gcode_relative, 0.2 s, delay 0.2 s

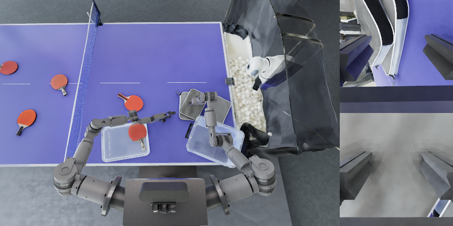R 617 -247 73, 25 -1 -97, -2 -100 1, 59. L 527 -46 62, 35 -80 -48, -9 48 -87, 63. Camera 43 -22 1448, 34 0 -94, -1 -100 0

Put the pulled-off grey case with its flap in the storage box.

T1 G91 G1 X0.0 Y0.0 Z0.0 A0.0 B0.0 C0.0 S60.1
T2 G91 G1 X6.0 Y-12.2 Z-1.0 A0.0 B-0.4 C0.4 S64.2
